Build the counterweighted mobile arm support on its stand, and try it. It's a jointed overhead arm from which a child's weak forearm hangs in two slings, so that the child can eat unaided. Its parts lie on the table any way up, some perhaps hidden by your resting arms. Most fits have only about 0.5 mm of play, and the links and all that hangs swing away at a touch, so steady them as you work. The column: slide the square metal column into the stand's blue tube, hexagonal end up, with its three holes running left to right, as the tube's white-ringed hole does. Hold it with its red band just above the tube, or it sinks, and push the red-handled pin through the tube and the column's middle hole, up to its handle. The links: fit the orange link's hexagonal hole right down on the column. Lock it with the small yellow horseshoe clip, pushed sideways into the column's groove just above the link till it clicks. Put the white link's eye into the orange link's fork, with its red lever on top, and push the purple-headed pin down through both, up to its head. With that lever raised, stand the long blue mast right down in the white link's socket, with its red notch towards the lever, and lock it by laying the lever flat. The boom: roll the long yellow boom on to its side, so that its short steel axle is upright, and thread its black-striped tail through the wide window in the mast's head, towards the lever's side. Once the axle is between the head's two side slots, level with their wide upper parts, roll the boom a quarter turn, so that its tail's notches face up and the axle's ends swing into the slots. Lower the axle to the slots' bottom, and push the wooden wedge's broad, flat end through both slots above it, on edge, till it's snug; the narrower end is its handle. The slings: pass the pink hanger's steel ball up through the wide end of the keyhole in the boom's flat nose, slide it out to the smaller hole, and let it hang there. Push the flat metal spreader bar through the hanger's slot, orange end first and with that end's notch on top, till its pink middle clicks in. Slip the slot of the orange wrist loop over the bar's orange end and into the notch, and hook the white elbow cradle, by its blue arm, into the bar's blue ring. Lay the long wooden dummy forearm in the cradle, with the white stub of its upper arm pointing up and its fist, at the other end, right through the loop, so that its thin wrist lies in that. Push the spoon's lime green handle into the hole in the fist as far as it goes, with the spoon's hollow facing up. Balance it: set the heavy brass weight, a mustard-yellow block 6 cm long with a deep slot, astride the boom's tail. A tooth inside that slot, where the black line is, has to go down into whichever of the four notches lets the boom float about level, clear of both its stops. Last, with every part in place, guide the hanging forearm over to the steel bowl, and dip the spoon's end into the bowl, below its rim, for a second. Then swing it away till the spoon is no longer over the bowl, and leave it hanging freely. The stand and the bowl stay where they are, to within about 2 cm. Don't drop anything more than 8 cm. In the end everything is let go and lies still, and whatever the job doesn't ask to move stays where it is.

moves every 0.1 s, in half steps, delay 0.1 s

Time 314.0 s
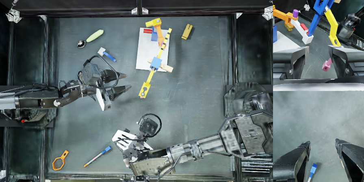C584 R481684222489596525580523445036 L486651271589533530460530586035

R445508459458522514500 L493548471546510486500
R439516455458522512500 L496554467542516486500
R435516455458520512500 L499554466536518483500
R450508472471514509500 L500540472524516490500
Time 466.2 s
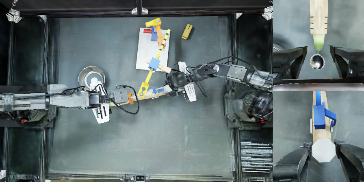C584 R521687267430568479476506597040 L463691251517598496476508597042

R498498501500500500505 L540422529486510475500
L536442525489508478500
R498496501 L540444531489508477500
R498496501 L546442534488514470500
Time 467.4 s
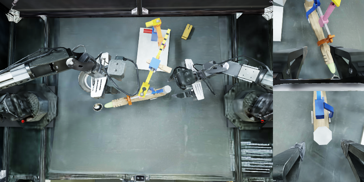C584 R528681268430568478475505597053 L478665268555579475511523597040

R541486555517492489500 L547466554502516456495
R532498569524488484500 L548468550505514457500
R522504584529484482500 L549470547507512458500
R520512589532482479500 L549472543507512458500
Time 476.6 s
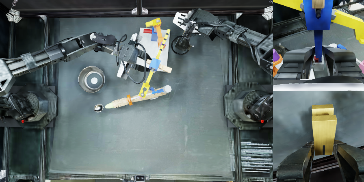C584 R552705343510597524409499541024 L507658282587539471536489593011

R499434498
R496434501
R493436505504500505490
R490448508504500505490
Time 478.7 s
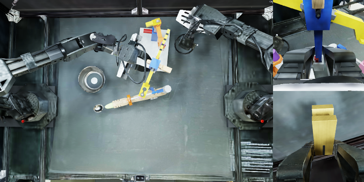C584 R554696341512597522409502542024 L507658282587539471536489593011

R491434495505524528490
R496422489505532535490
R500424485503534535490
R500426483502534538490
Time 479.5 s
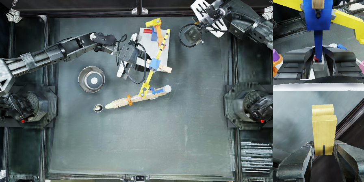C584 R555679334487597522434475571024 L507658282587539471536489593011

R496428484498534539490
R496428484498532539490
R497430486498532539490
R495430487497534540490
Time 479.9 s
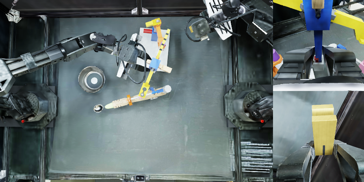C584 R556670330472593524456465583024 L507658282587539471536489593011

R495430487497534540490
R495430487495532541490
R493430488495530543490
R495430487495530543490
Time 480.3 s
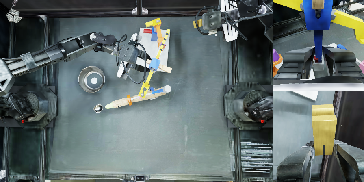C584 R556661327457586528481462590024 L507658282587539471536489593011

R493430488494530543490
R491430488493530542490
R492430490491530542490
R491432488491528542490
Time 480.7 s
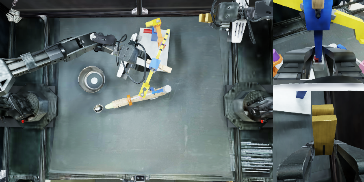C584 R556651324444577533507465593024 L507658282587539471536489593011

R492432490490528545490
R492432490490526545490
R492434490488526546490
R492434490488524546490
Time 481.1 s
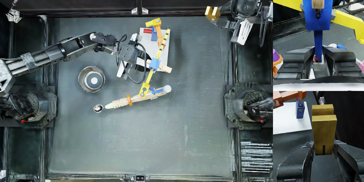C584 R555643320434565538529476593024 L507658282587539471536489593011

R489434489486522546490
R489434489484520545490
R490436491484520545490
R488438492484518545490
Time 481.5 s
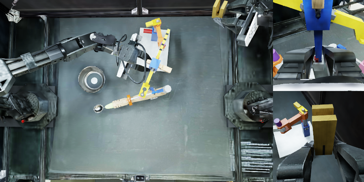C584 R553634317425551542546494589024 L507658282587539471536489593011

R488438492482516546490
R488438492480514547490
R488440492480514547490
R488442492480512547490
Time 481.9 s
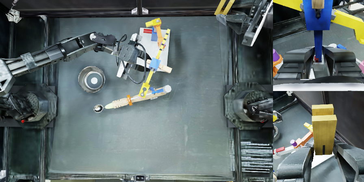C584 R551625315418537544553518583024 L507658282587539471536489593011

R486444491477508546490
R486444491475506546490
R486446491475506544490
R486448493475504544490
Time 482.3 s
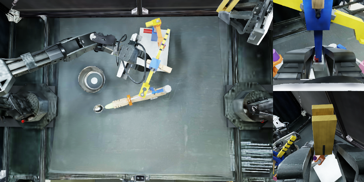C584 R548618312413522545550543575024 L507658282587539471536489593011

R484450491474502543490
R480454488472498543490
R478454487471496541490
R476456484471492541490
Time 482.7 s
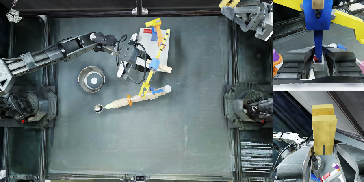C584 R546611311411509545539566564024 L507658282587539471536489593011

R477460485471492540490
R474462484470490538490
R475464486468490539490
R473468485467488537490
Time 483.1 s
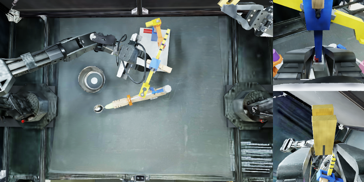C584 R543605308409497541520584551024 L507658282587539471536489593011

R473472487466488535490
R471476488466486533490
R471476488466486533490
R470478488465484531490
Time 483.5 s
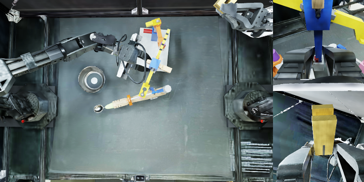C584 R540601305408487538499595532024 L507658282587539471536489593011

R467480487465484531490
R467482487464482529490
R466484485462482528490
R466484485463482525490
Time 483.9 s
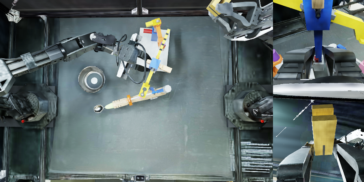C584 R535598303408479534481598509024 L507658282587539471536489593011

R466486484463482525490
R466488484463482525490
R464490484462480524490
R461492483462480524490
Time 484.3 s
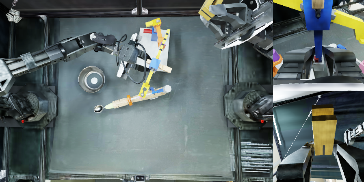C584 R531596301409474531468593483024 L507658282587539471536489593011

R461492483461480522490
R460494481461480522490
R460496479461480520490
R459498478461480520490
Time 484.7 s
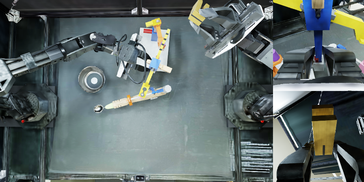C584 R526596298409470528460581457024 L507658282587539471536489593011

R457498478460480518490
R457500478460480518490
R456500476459480516490
R454504475460480514490
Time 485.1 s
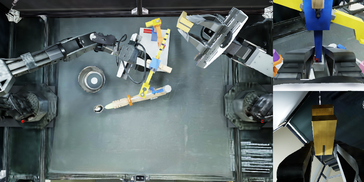C584 R520598296409469527459563434024 L507658282587539471536489593011

R452508476460482514490
R466498484476488510490
R474502489485492506490
R481506495492496501490
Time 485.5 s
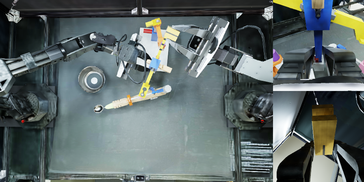C584 R514603293408472526464545419024 L507658282587539471536489593011

R481510495492496501490
R484512493496496500490
R488512496497498499490
R490508497499498498490
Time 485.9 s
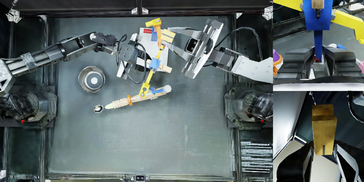C584 R512606293407475526465542416024 L507658282587539471536489593011

R490508496
R491506495502498499490
R491504495502498499490
R491504495502498499490
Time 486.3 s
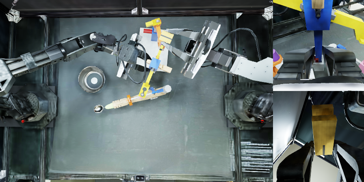C584 R511609294406477527466541415024 L507658282587539471536489593011

R491500495
R493496494
R493492494
R493492494
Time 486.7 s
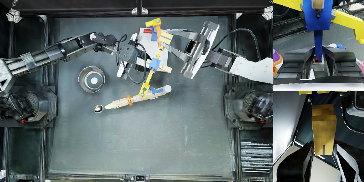C584 R511610294406479527466541415024 L507658282587539471536489593011

R493490494
R493490494
R493490494
R493490494
R493488494
R495488493
R496488495
R496488495
R496488495
R494492496505498507490
R495498498504498509490
R495506498504498509490
